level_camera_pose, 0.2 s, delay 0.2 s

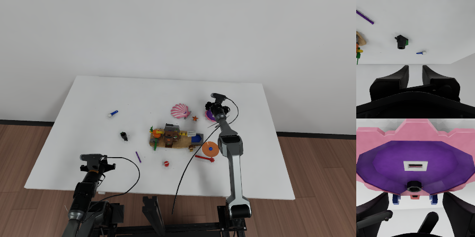R 281 1013 796, 21 75 63, -95 0 31, 83. L -334 878 374, -7 58 81, -100 -2 -7, 20. Camera 1053, 2 82 57, 100 -3 0
R570753449521575563405500531083 L417720344493558581400498493020

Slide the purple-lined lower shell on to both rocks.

R570752449521574564405500532084
